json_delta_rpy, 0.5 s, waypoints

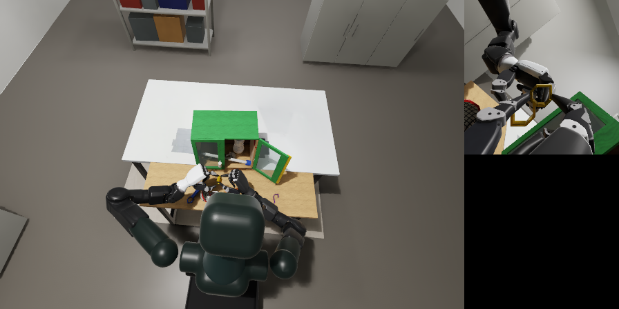R 342 53 282, 7 98 20, 59 -20 79, 26, tips 21 69 204, 17 117 202, 3 69 135, -20 76 137, -43 84 138. L 341 72 254, -2 -97 -25, 60 -21 77, 49, tips 5 80 186, 9 149 181, 20 97 133, 42 104 129, 65 111 125. Camera -82 -16 1277, 49 2 -87, 9 -100 2

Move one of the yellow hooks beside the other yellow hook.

{"right": {"position": {"x": -2.5, "y": -36.8, "z": -33.6}, "rotation": {"roll": -11.2, "pitch": 2.0, "yaw": -2.2}, "grip": 0.00}, "left": {"position": {"x": 7.3, "y": 62.2, "z": 4.0}, "rotation": {"roll": -6.7, "pitch": 9.2, "yaw": 1.0}, "grip": 0.71, "thumb": {"thumb_x": -0.5, "thumb_y": -3.4, "thumb_z": 0.3}, "index": {"index_x": -0.3, "index_y": 3.9, "index_z": -0.3}}}
